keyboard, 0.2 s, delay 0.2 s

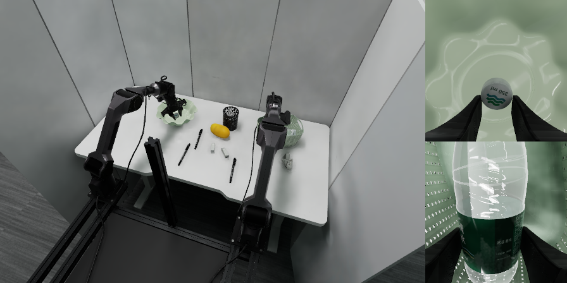R 284 896 900, 9 98 19, -14 20 -97, 60. L -196 919 1036, 11 98 18, 82 -19 54, 31. Camera 945, 0 74 68, 100 0 0

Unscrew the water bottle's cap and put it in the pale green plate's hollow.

R> x15 L> x4
